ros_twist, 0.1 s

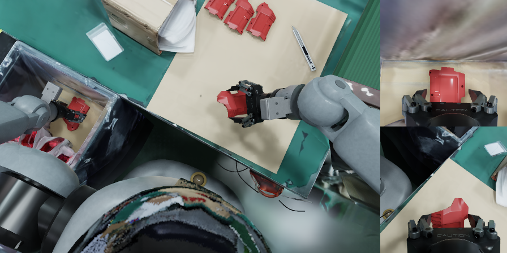R 348 11 103, -5 56 -83, 82 49 28, 71. L 176 510 -238, 26 -2 -97, -6 -100 0, 82. Camera 112 18 993, 15 7 -99, 42 -91 0

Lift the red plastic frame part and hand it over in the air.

right_twist: {linear: {x: -0.027, y: 0.080, z: 0.044}, angular: {x: 0.50, y: 0.33, z: -0.39}}
right_gripper: {position: 0.031}
left_twist: {linear: {x: 0.008, y: -0.005, z: -0.002}, angular: {x: -0.02, y: -0.01, z: 0.02}}
left_gripper: {position: 0.088}
